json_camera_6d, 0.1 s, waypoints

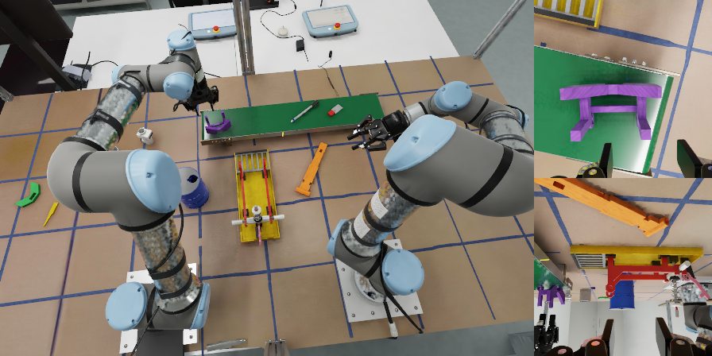R 299 -124 935, -87 39 31, 24 88 -42, 38. L -244 -264 1054, 2 44 90, -93 34 -14, 57. Camera 1019, -2 -42 -91
{"right": {"position": [0.299, -0.124, 0.935], "rotation": [0.434, 0.290, 0.853, 0.239, 0.875, -0.420], "gripper": 0.038}, "left": {"position": [-0.244, -0.264, 1.054], "rotation": [0.367, 0.832, -0.416, -0.930, 0.338, -0.144], "gripper": 0.057}}

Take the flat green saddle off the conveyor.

{"right": {"position": [0.299, -0.124, 0.935], "rotation": [0.434, 0.288, 0.853, 0.242, 0.875, -0.419], "gripper": 0.038}, "left": {"position": [-0.249, -0.268, 1.058], "rotation": [0.336, 0.850, -0.405, -0.942, 0.313, -0.124], "gripper": 0.058}}
